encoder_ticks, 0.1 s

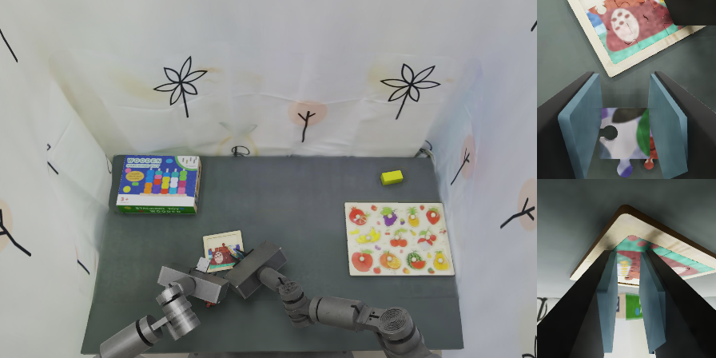R joints 136 -110 -27 32 10 -20 80, 449 86 24, 52 49 -70, -67 74 1, 13. L joints -94 -93 150 -100 15 85 -40, 387 165 57, 40 -14 -90, -33 -94 0, 28. Camera 19 -17 1295, 47 1 -88, -1 -100 -2
3599,794,1745,2411,2158,1817,2956,13,982,989,3760,907,2216,3020,1594,28

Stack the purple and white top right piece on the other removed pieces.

3599,794,1745,2411,2158,1817,2956,14,1011,976,3740,894,2234,3016,1644,25
